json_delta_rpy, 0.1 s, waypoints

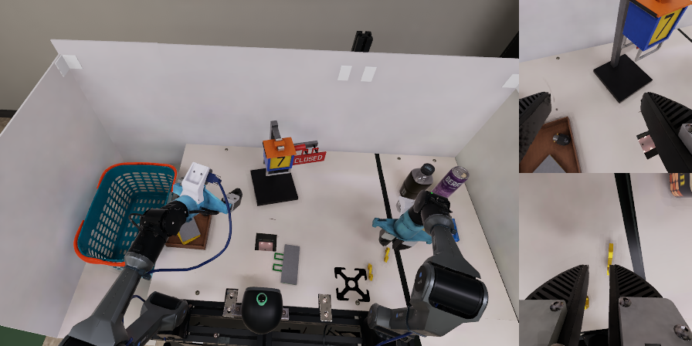R 229 -347 75, -1 7 -100, -24 -97 -6, 21. L 305 175 232, 75 -36 -56, -39 -92 7, 96. Camera -142 44 952, 57 2 -82, 6 -100 1

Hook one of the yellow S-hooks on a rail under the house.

{"right": {"position": {"x": -14.6, "y": -2.5, "z": -11.7}, "rotation": {"roll": -1.0, "pitch": 5.1, "yaw": -2.6}}, "left": {"position": {"x": 0.5, "y": -0.1, "z": -0.4}, "rotation": {"roll": -0.3, "pitch": -0.5, "yaw": -0.5}}}
